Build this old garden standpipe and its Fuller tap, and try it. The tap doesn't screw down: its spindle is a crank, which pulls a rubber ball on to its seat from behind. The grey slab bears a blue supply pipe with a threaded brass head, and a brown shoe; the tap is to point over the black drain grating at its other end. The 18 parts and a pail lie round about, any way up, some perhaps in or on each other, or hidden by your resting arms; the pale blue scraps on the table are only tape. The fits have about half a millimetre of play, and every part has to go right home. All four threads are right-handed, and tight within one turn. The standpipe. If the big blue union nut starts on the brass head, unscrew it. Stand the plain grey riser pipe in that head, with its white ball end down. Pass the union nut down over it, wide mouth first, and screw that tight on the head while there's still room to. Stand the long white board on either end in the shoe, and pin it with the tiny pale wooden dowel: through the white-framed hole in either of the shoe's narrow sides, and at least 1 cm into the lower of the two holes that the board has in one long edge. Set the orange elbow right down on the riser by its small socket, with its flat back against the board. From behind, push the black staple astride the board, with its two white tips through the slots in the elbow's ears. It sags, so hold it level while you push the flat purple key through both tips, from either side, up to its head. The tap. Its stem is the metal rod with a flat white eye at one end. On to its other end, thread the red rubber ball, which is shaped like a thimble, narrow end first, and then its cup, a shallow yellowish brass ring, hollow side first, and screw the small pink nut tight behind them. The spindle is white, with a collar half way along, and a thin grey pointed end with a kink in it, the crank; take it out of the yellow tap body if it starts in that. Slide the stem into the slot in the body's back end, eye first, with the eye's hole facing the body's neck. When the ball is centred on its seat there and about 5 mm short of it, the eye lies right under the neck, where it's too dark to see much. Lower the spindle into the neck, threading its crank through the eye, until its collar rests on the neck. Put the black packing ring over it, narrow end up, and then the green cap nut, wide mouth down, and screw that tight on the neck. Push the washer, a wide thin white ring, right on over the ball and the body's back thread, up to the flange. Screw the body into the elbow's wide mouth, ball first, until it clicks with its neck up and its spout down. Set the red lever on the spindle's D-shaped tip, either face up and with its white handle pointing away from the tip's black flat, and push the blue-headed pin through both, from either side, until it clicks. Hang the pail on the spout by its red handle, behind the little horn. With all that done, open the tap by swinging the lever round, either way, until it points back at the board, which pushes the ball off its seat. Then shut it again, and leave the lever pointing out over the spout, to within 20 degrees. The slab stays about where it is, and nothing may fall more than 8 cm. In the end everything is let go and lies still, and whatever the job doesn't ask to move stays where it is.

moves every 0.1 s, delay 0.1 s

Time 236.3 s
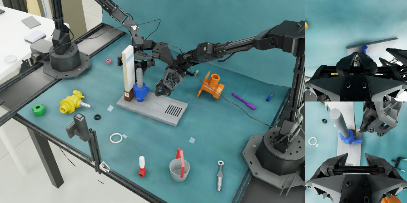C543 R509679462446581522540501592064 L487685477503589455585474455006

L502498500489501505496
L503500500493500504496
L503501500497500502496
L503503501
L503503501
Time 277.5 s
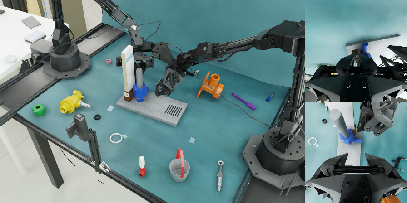C543 R508679463446581522540501592064 L486686475503589454586474456006

L499499494
L499500494
L499500494
L499499495
L499499495
L499499495
L500500496
L500500496
L499500495
L499500496
L499500496
L499500496
L499500496
L500500496
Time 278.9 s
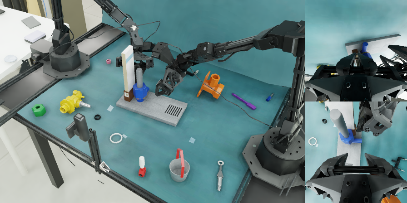C543 R508679463446581522540501592064 L486685474503589454586474456006

L499500496
L499500496
L500500497
L499500497
L500500497
L500500497
L500500497
L500500497
L500500497499500500514
L500500498499500500511
L500500499500500500507
L498501500
L498501501
L498501501
L500501504
L501502507
L502501509
L503501511
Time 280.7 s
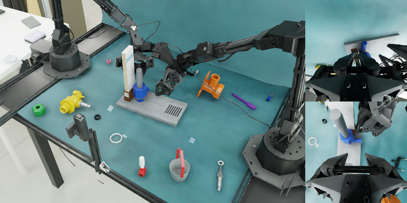C543 R508679463446581522540501592064 L486685473504588453586473457015

L505502514
L508502516
L509502516
L508503515502498500485
L507504513502498500485
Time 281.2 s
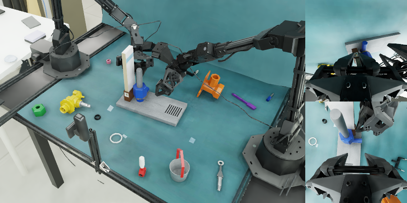C543 R508679463446581522540501592064 L486684474502588453585474455005

L507504513502498500496
L507504512
L507504512
L506504512
L507504512
L505504510
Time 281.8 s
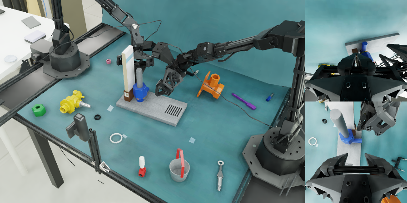C543 R508679463446581522540501592064 L487684475502588453585474455000

L505504509
L505504509
L504504508
L504504508
L504505508
L504505508
L504504508
L504504509
L504504508
L504504508
L504504508
L505506511
L505508513
L505509515
L504508513
L504506510
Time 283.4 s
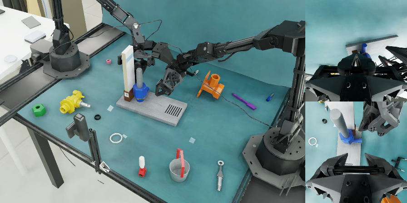C543 R508679463446581522540501592064 L488685477503588453585474455000

L503504506
L501503503
L500501501
L501501501
L501501503
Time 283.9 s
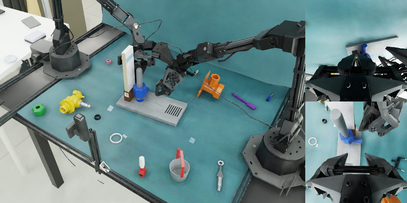C543 R508679463446581522540501592064 L487685476503588453586474456000

L502501505
L502501505
L503501505
L503501505
L503501506
L503501506
L503501506
L502502506
L503501505
L503501505
L502501505
L503501506
L503501506
L502502506
L503501505
L504502508
L504502511
L505502511
L505502511
L504502509
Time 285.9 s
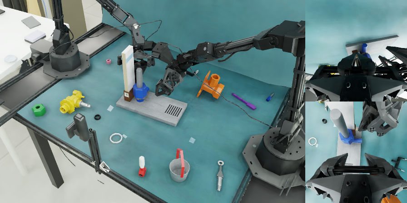C543 R508679463446581522540501592064 L488685476503588454586474456000

L504502508
L504502508
L503503508
L504502508
L503502507
L503502506
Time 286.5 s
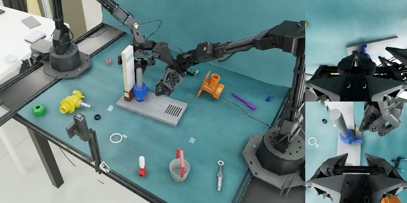C543 R508679463446581522540501592064 L488685477503589454586474456000

L503502505
L503502505
L502503505
L502503505
L502503505
L502502505
L502502505
L502502504
L501503504
L501503503
L501502502
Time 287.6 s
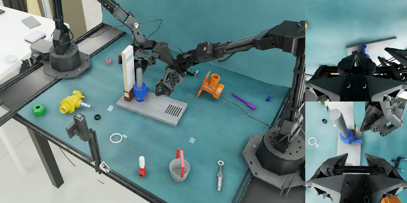C543 R508679463446581522540501592064 L488685478503589454586474456000

L500502502
L500502502
L500502502
L500502502
L501502502
L501502502
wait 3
L498501498
L496500495
L497499496
L496499496
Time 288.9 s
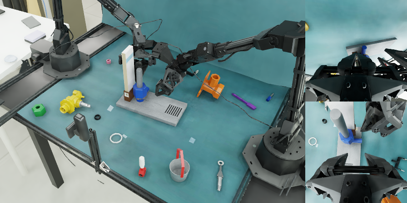C543 R508679463446581522540501592064 L489685478503589454586474456000

L496500497
L497500498
L496500498
L496499498
L496499497
L496500497
L496499497
L496499498
L496499498
L496500498
L496500497
L494498494
L493497492
L491497491
L491497491
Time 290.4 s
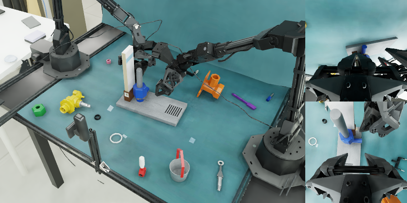C543 R508679463446581522540501592064 L488685477503589454586475456000

L492496492
L492497492
L493497492
L494497494
L495497496
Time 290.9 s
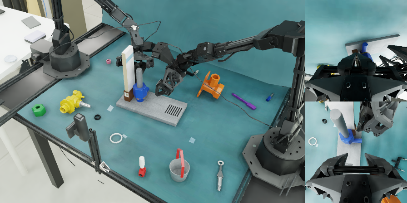C543 R508679463446581522540501592064 L486685474503589454586475456000

L496497497
L496498497
L495498497
L496498498
L495498498
L495498498
L496497498
L496497498
L496497497
L496497497
L496497497
R511491501500501499500 L499493504
R520482502499502498500 L502489509
R530475504499503497500 L504485514501504498500
R535473504499503497500 L507480517503507495500
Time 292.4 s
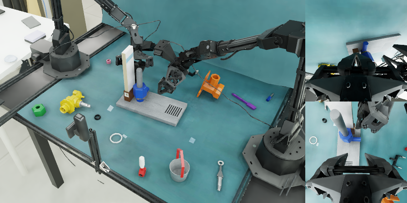C543 R513674463448582522541501591064 L486683476502589455586475455000

R525482502 L506484512502506495500
R520488501499501499496 L504480513503511493500
R519492499499501498500 L503475516505515491500
R529492501499501497495 L504471517505517490500
R539492502499502497500 L503471516505516491500
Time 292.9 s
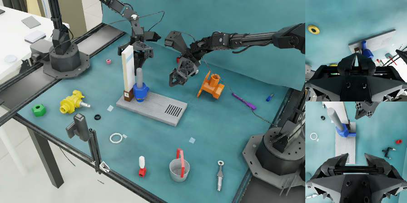C543 R523669464451584522543501590061 L487676482502591459575471440000

R536494503499502498500 L502476512504513492500
R535496502498502497500 L502474513504514491500
R534499501498502497500 L502471515505517490500
R533499500498502497500 L502467517506519489500
R531499501498502498500 L502466518506519489500
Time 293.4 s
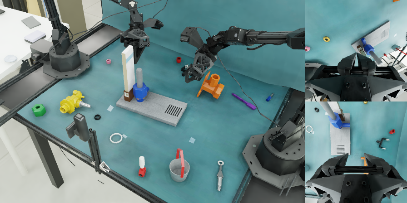C543 R538666466455586522546501589059 L487666488503594465554469422000

R535498501498502497495 L500470515506517490500
R539498501498502497495 L500473512505514491500
R541498502498502497500 L499475510504513492500
R541497502498502497500 L497475508504513492500
R541497501497502496500 L495475507505514492500
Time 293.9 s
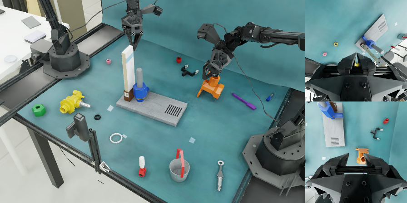C543 R554664467459588522548501588055 L485655493507595471528470409000

R537497500497502497500 L495477505504513492500
R528501501497502498500 L492478501504513492500
R521504502498501498500 L488479498504514492500
R508511502 L484480493505517490500
R499517502 L479483489506518490500
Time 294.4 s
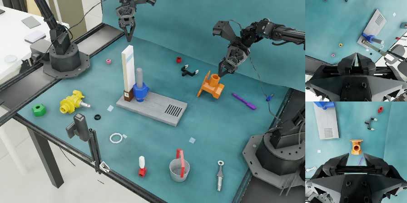C543 R568663469463590522551500586055 L480645495513596475503475403000

R496516500 L475488485506519490500
R497511498 L473492483507520491500
R497507497 L473495481507521491500
R497507497 L474496481507521491500
R497507497 L484499487504514494500
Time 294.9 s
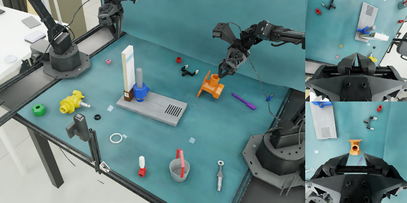C543 R568665470463590523551499586055 L470640488520596479474484405000

R497507497 L486500489504512495500
R497506497 L487501491504511495500
R497506496 L486500488504512494500
R497506496 L490501491503509496500
R497506496 L492501493503507497500
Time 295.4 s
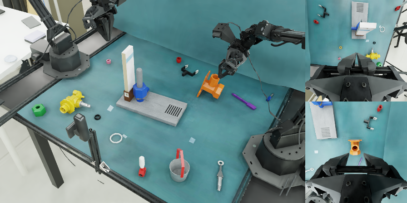C543 R568666470463590523551499586055 L463639483525595480456492411000

R497506497 L494502494503506497500
R497506497 L493502493502506497500
R498505497 L494502493502505498500
R498504498 L495502494502505498500
R498504498 L494502495503505498500
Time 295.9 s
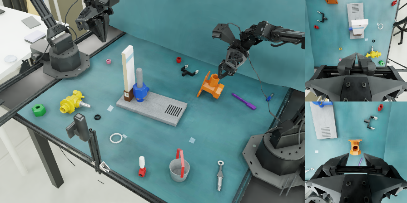C543 R567666469463590522551500586055 L460638481527594480448497415000

R498504498 L495502495502504498500
R498504498 L497503497502503499500
R498504498 L500503498
R498504498 L501504499
R498504498 L501503499
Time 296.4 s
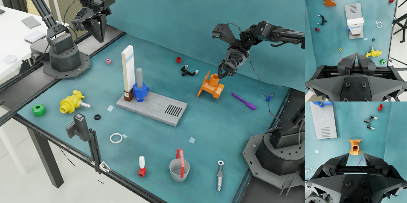C543 R567666469463590522551500586055 L458638480529594480444500417000

R498504498 L501503498
R498504498 L501504499
R498503498 L501503499
R499502499 L501503499
L501503499
L501503498
L501503498
L501503499
L501503499
L501503499
R496508502 L501503499
R494514503 L501503499
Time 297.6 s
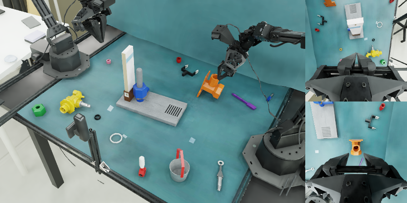C543 R567668469463591521551501586055 L458638479529594480444500417000

R493515502 L501502500
R494513502
R495511503
R496510503
R497509502 L500502500
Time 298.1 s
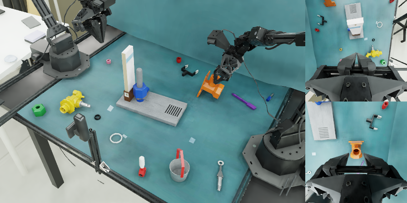C543 R564674470463591521550501586055 L458638479529594481444500417000

R497507502
R497507501
R497507502
R497505501
R499503501
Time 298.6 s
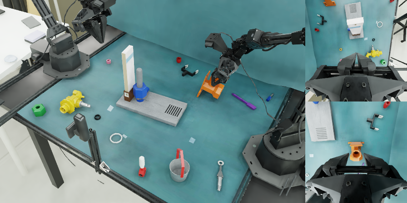C543 R563677471463591521551501586055 L458639479528594481444500417000

hold
hold
hold
R500500500500500500460
R500500500500500500460
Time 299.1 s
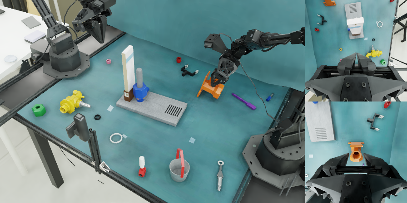C543 R562677471463591521550501586048 L458639479528594481444500417000

R500499500500500500460
R501500500500500500466
R501500500500500500466
R501499500500500500466
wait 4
R500492500 L492500496500500500514
R500484500 L484500492500500500507
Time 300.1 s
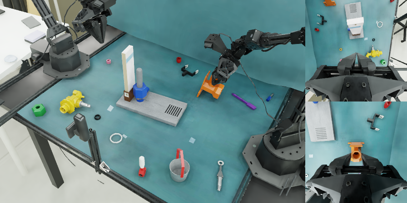C543 R562677471463591520550501587034 L458639479528594481445500417003

R499479502505501501490 L480499491
R497474506511502501490 L481498492
R493473507517502502490 L483498494
R491476503520502502490 L484499495
R488478502522501502490 L481499493497498502507
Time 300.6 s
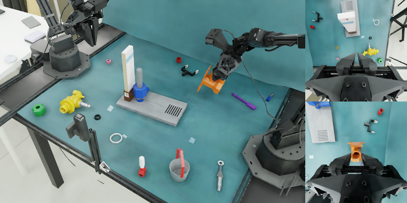C543 R562670471463588531551492585034 L450639475528594481444500417005

R486478502523501503490 L478499492494497504507
R486479502521501503490 L476499489489494507507
R487481502519501504490 L476500488486492509500
R487482502518500504490 L484500489485491510505
R488482502518500504490 L491499491485492510500
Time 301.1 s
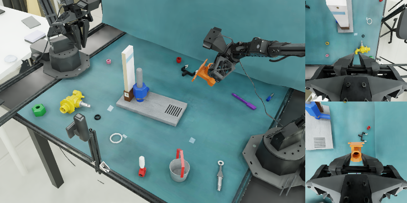C543 R557663471461574555553469579034 L440639470521593470452483414015

R488481502517500505490 L508500497484491511506
R487481502517500505490 L522500503484490511500
R487480502517500505490 L532500507483488512507
R487481502516500505490 L533501507483488513505
R488481501516500506490 L529500505484489512506
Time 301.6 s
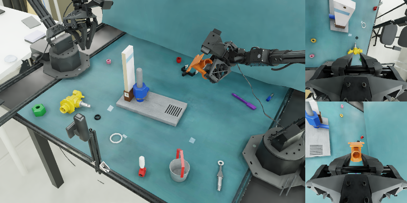C543 R552657472457557570555454570034 L446640470511586451469456416024

R488480502516500506490 L525500504485491511500
R487480501516499506490 L523500504485492511505
R487480501515499506490 L524500505485492511500
R486481500514499507490 L526499505485492510506
R487483500514499507490 L526498505485492510505
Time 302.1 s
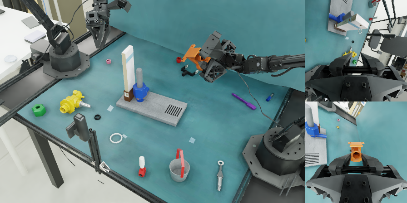C543 R547650472454537581558444559034 L458641473505576435489436424032

R486484500514499507490 L526497505485492509505
R487484500513499506490 L525496505486493508500
R486483500513499506490 L526494504486493507505
R487484500513499507490 L526493504486493506500
R487483499513499508490 L529492505485492507506
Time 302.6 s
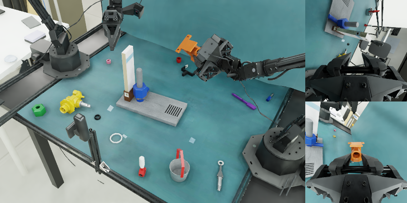C543 R542643472451515586563438547034 L469642475503561421511421440041

R486483499513499508490 L532492507483491508505
R485482498514498508490 L533493508482490509507
R484480498516498509490 L534492508482490509505
R488484498511498507490 L534492508482490508507
R492489499506499505490 L534492508482490508505
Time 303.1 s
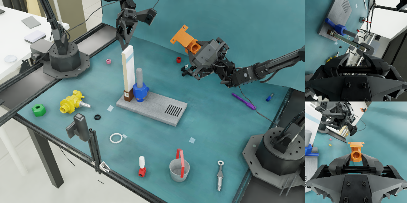C543 R538638472450496586568436536034 L481643478505544410531414460050

R495492500503499503490 L532491509483490508505
R495493500502499503490 L529491509485491507500
R496493500502499503490 L530490510484491507505
R495493500502499502490 L532490511483490508500
R495493500502499502490 L534490512482489508500
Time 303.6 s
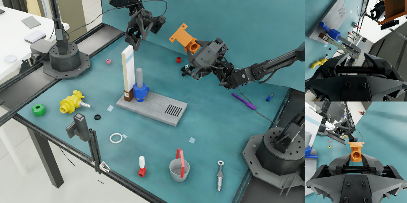C543 R537637472450493586568436535034 L494643481513524404550415485058

R495493500502499502490 L534489514482489508500
R495493500502499502490 L531489513483490508500
R495493500502498502490 L529489513484490507500
R495493500502498502490 L529488514484490506500
R496493500502499502490 L529488515484490506500
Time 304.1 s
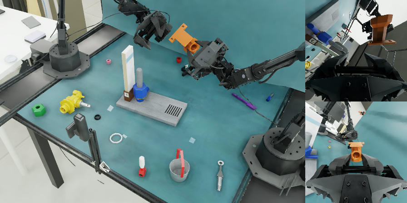C543 R537637472450493586568436535034 L507643485525505403565425513059

R497494501 L529488516485491506500
R497494501 L529488516486491505500
R496494501 L526487515491494501500
R496494501 L522487514495497498500
R497493501 L521487514498498496500
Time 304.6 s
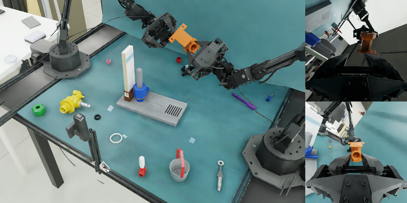C543 R537637472449493586568436535034 L519643489535493407571437532059

R497492500502499502490 L520487513499499496500
R497492501502499503490 L514487511499499496500
R497493501 L512487508499499496500
R497492501502499503490 L512487505499499496500
R497492501 L513487504499499496500
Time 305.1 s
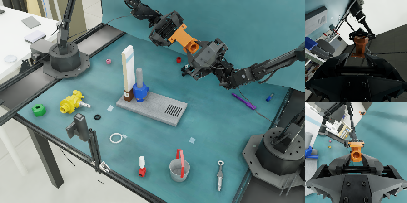C543 R537637472449493586568436535034 L526643492536493407571437533059

R497493501 L510487501499499496500
R497493501 L507485497499500496500
R497493501 L505485494499500496500
R497493501 L505485492499500496500
R498494501 L505485493498500496500
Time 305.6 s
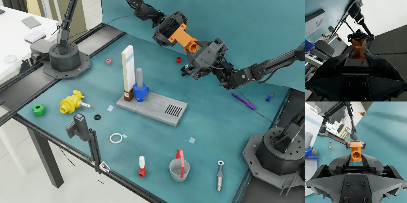C543 R537637472449493586568436535034 L529643491537493407571437533059

R497493501 L503486496498500496500
R498494501 L501486499499500496500
R498494501 L501486501499500496500
R498494501 L501485501499500496500
R498494501 L500485501499500496500
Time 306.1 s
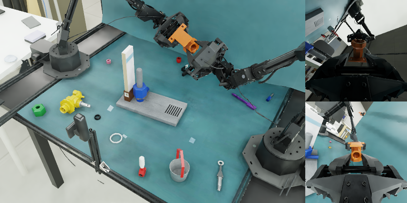C543 R537637472449493586568436535034 L530643490536493407571437533059

R498494501 L500486501499500496500
R498494501 L500486501499499496500
R498494502 L500486501499499496500
R498494502 L499486501499500496500
R499495501 L499486501499500496500
